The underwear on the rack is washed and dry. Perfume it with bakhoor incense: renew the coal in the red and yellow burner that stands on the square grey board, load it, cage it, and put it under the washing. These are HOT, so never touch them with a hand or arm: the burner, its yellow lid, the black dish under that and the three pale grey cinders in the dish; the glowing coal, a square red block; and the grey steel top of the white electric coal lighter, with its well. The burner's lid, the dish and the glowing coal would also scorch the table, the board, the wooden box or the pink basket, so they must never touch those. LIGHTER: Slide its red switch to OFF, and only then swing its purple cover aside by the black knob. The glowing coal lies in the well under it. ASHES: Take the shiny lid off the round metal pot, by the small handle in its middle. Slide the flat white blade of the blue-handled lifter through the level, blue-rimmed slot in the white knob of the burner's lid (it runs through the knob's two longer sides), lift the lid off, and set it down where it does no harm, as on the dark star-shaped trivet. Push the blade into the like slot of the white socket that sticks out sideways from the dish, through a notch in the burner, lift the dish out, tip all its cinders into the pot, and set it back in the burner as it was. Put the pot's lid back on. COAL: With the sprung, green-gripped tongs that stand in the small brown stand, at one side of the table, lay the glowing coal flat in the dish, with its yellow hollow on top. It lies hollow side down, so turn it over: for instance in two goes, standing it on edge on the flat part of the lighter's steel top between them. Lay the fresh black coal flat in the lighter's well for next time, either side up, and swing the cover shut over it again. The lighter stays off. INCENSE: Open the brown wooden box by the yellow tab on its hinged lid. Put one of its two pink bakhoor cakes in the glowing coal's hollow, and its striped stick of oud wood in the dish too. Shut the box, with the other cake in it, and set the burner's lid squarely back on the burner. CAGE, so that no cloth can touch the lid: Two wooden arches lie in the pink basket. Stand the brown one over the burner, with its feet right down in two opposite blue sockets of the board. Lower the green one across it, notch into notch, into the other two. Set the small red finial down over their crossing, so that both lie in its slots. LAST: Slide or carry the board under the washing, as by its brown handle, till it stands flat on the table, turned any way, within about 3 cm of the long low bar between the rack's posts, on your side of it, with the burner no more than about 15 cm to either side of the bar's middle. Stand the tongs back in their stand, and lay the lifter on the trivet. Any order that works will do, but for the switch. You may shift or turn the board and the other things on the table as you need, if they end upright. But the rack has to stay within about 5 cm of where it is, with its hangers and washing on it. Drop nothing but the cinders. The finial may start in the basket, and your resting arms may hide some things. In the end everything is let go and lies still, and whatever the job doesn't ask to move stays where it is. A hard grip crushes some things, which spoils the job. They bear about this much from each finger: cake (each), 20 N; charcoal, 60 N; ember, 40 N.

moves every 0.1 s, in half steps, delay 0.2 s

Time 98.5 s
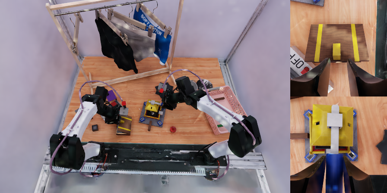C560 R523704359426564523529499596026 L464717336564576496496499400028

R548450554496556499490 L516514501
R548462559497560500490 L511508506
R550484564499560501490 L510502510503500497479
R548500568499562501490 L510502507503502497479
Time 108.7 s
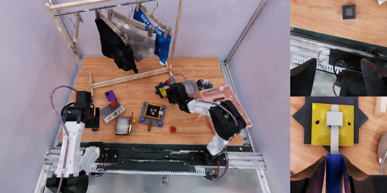C560 R541732388475561575591488540026 L421703324474591531596519522072

L448524581535464496500
L449526585535464496500
L452526585534464497500
L459518578531472497500
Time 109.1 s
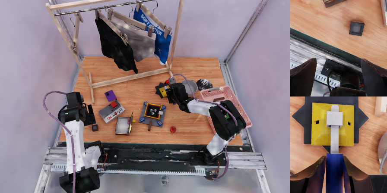C560 R541732388475561575591488540026 L414708330471589534589513543072

L465514572530476501500
L470510567527482501500
L475508562525484503500
L475508557520486503500
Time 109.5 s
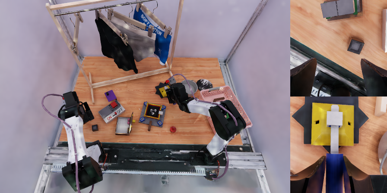C560 R541732388475561575591488540026 L411713335469588536584508554072

L476506552520486503500
L476504547517488503500
L476504544517488503500
L477504542516490504500
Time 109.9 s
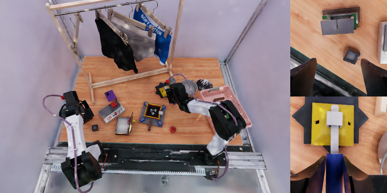C560 R541732388475561575591488540026 L409715339468587537581505559072

L479504541516490504500
L482500535514494506500
L483496531514494506500
L485494530511496506500
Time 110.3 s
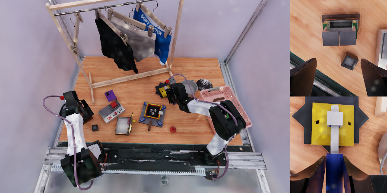C560 R541732388475561575591488540026 L408717341467587538578502562072

L484492527511498506500
L486492525510498507500
L486492525510498507500
L486494523508498506500
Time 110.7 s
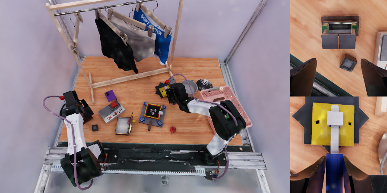C560 R541732388475561575591488540026 L408716342467586539578502563072

L487496516506498506500
L492496509
L496498504
hold
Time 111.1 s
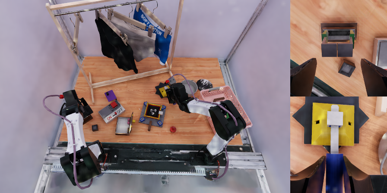C560 R541732388475561575591488540026 L406716344465584542577501563072

hold
hold
hold
hold
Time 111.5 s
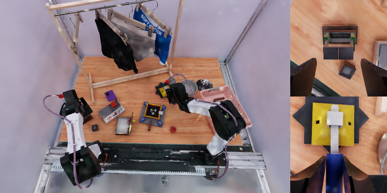C560 R541732388475561575591488540026 L406716344464583542577502564072

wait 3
R504500487 L496512507501502499500
R510502476 L490524518503502497500
R514500463 L486534523
R521500453 L483534528504504499500
R521500450 L485526530506506500500
R518498453 L486522528507506501500
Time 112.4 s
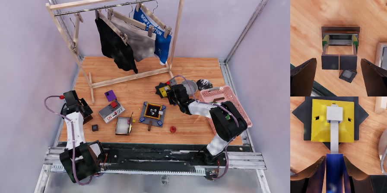C560 R543732384475560576591488540026 L405722345465585539576502565072

R517496455 L486520528507506501500
R517496455499498499490 L487522527506506500500
R514482458501486501490 L489514523506506500500
R511472460503476503490 L493504518506506500500
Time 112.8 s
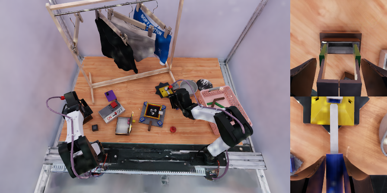C560 R546733378475561575591488540026 L403726347465585540576502565072

R508458460507462504490 L497496514507506501500
R508450460508452506490 L499494513506506500500
R508452455508446506490 L499496510504504501500
R504456448507440504490 L499496507
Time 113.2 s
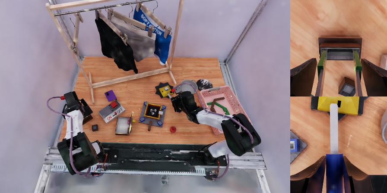C560 R548729372464559573586489551026 L402727349465584540576501564072

R498460442504436504490 L499496507
R497464438503434503490 L499496504
R496466434503432503490 L500498503
R494464432503430506490
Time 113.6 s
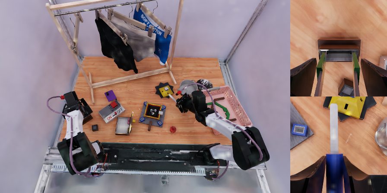C560 R551722367446554564572489569026 L402727350465584542577501563072

R490468448503446506490
R486458455504448507490
R484452459506452508490
R491448463507454510490
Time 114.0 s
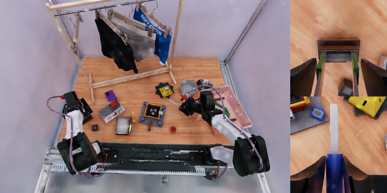C560 R552721359432555549553490584026 L402727350465584542578501563072

R491454472507464510490
R489460469506468508490
R487464470503470508490
R491462472503472508490
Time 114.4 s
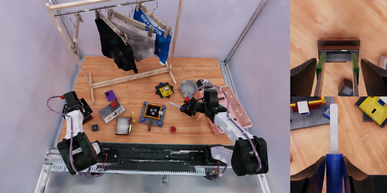C560 R553717356425552540540489591026 L402727350465584542578501563072

R494460475503472508490
R493464473501472510490
R491468469499472510490
R490474473499478510490
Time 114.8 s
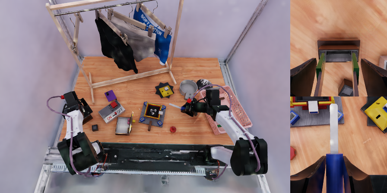C560 R553714354421551534531486594026 L402727350465584542578501563072

R489478477496484510490
R487478482496488510490
R489478486496492510490
R489476489496492510490
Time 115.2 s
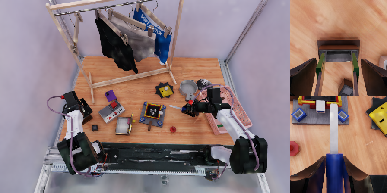C560 R553714352419551529525486596026 L402727350465584542578501563072

R489476492499494510490
R490480493497494508490
R493488493497496506490
R497494494
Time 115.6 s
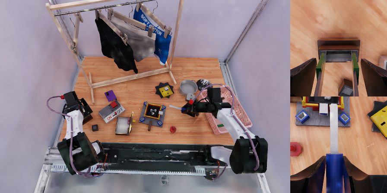C560 R552712352417549527523487596026 L402727350465584542578501563072

hold
hold
hold
hold
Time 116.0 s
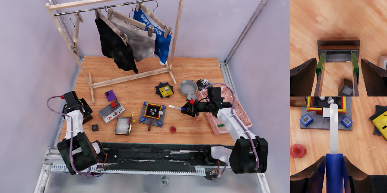C560 R552711351416548525523489597026 L402727350465584542578501563072

hold
R503526503500504492490 L500498500500500500476
R504552504501508482490 L500498500500500500476
R503576500500508475490 L500498500500500500482
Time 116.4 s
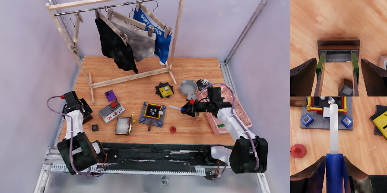C560 R552711351416548526523488597026 L402727350465584542578501563058

R503596492494510469490
R504598487491512469490
R506594492493512470490
R500574494494512477490
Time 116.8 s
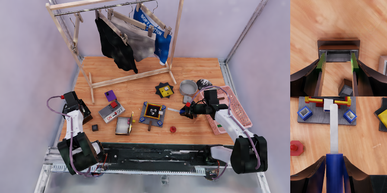C560 R551721349422557524521488597026 L402727350465584542578501563049

R493556499497510483490
R487534504500508489490 L500470500
R484524507500508492490 L500442500
R493522504499508493490 L506414503
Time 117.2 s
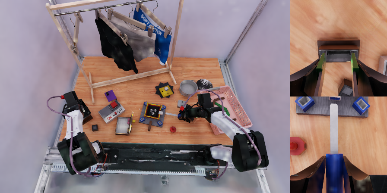C560 R548727348425562523521489597026 L402726350465584542578501563049

R500520503499508493490 L514400503504500501500
R506518503500508492490 L516430499
R507518501501508493490 L531440497501500501500
R507518501501506493490 L542446497500498503500
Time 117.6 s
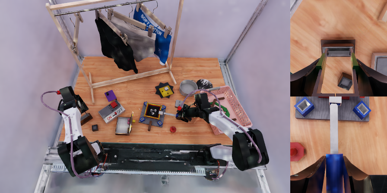C560 R547728348425562523521489597026 L403712352464581546578499563049

R507518501500506494490 L551432503503498506500
R507516499500506494490 L535440504506496506500
R504512499 L535444504509492508500
R503508497 L541450504507490510500
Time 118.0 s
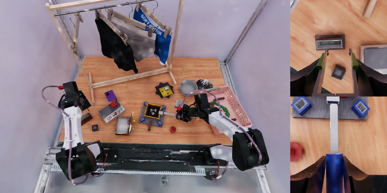C560 R547729349427564525523488597026 L410702354464579549580499560049

L557442511510492513500
L538448510510490510500
L538456510514486511500
L542464511513484513500
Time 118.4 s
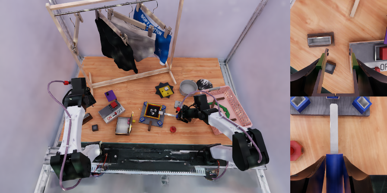C560 R548730349428565526524488596026 L419695356462575554581499559049

L564462518516488516500
L542466517514486514500
L538482518516482516500
L541498518517480517500
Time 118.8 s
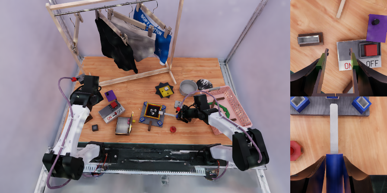C560 R548730349428565526524488596026 L430690359459570559582499558049

L562504525520486520500
L542502523518486516500
L533512521520484517500
L531522523523482517500
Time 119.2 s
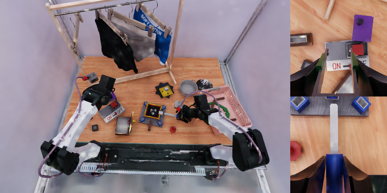C560 R548730349428564526524488596026 L440692361456565562582500557049

L550538527524486518500
L537540523518488516500
L524546521517488514500
L516540518518488513500
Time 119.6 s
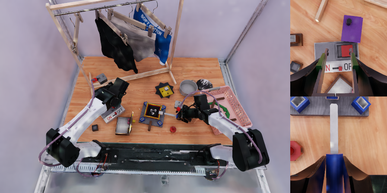C560 R548730349428564526524488596026 L448698364451559564580501560049

L516542516518490513500
L511546511514494511500
L500540508513494510500
L494532506511494508500
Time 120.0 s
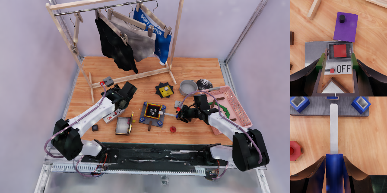C560 R548730349428564526524488596026 L451705366448555566579500562049

L494520506509496508500
L494520506507496510500
L494520503507496510500
L492524500504496510500
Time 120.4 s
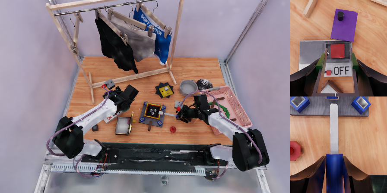C560 R548730349428564526524488596026 L452707367448554566578498563049

L490526499503498511500
L490526499503498511500
L492524500503498511500
L490518499503498511500
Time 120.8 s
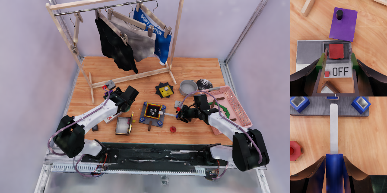C560 R548730349428564526524488596026 L452710367448553567578497563049

L490512499503498511500
L490508496503498511500
L490506496503498511500
L489508494501498513500
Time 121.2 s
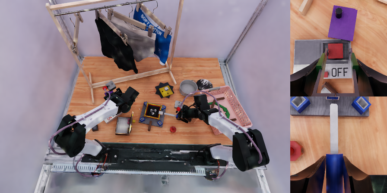C560 R548730348428564526524488596026 L452711367448553567578497563049

L489508494501498513500
L490506496501498510500
L493504499501498507500
L496498501
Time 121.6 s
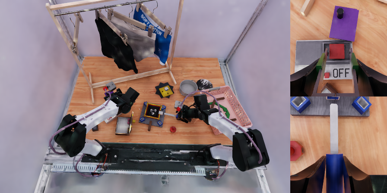C560 R548730348428564526524488596026 L451712367446551567578500563049

hold
hold
hold
hold
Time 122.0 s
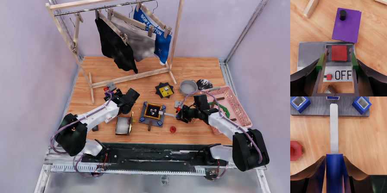C560 R548730348428564526524488596026 L450712367444550567577501564049

R497500503 L501504501506500503500
R494500503 L503506503510498507500
R492500506 L503512503510498507500
R489500506 L501514501504498504500
R487500507 L499512501
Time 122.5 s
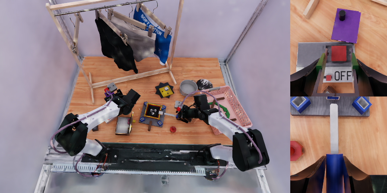C560 R547730348428564526524488596026 L451713367443547568577501564049

R487498510 L499512501
R489500514 L499514501
R490500516 L499516501
R486500517 L499514501
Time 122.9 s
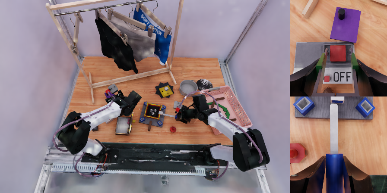C560 R546730347427564524522489597026 L451715367443546568577501564049

R484500518 L497514500
R486500520 L497510500
R490498521 L497512500
R490496521 L497514500
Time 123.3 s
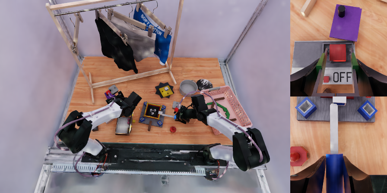C560 R544730347427565523523490597026 L451717367443546568577501564049

R493494521506502500490 L497514500
R493494521506502500490 L496510499
R493494521506502500490 L497504500
R493494521506502500490
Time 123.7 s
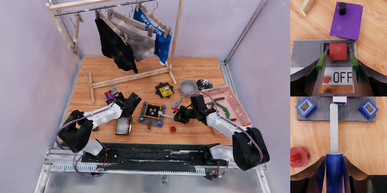C560 R544731347428565523523491597026 L451719367443546568577501564049

R493494521507502499490
R494490520508500500490
R497488517507502501490
R500488517506502500490
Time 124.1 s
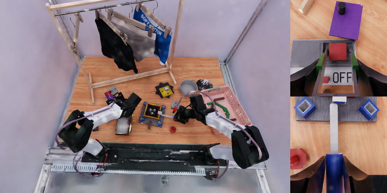C560 R543731348428565523523490597026 L451719367443546568577500564049

R500488514
R501492510
hold
R506506494
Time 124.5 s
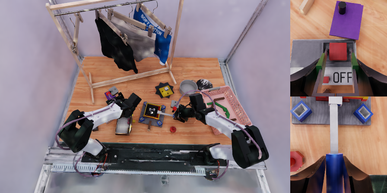C560 R542729350427564526523487596026 L451720367443546568577500564049

R506508492
R503508492
R503508492
R503508492
R504508493
R504508493
R503508492
R501506493
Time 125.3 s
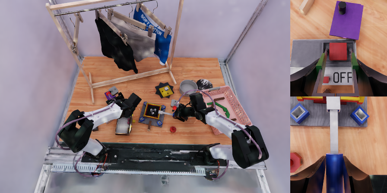C560 R543729350428564526523487596026 L451720367443546568577500564049

R501506493
R501504496
R501504496
R501504496
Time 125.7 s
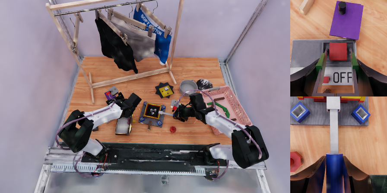C560 R543729350428565526523488596026 L451720367443546568577500564049

R501504496
R500502497
hold
hold
hold
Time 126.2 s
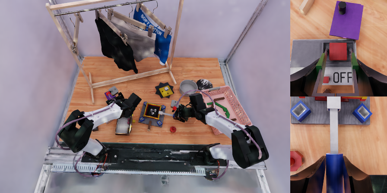C560 R543730349428565525523488597026 L451720367443546568577500564049

R497500503 L500500500500500500493
R493498504501502501490 L500500500500500500493
R489498506 L500500500500500500494
R484500507
R479498507
R477500509501500501490
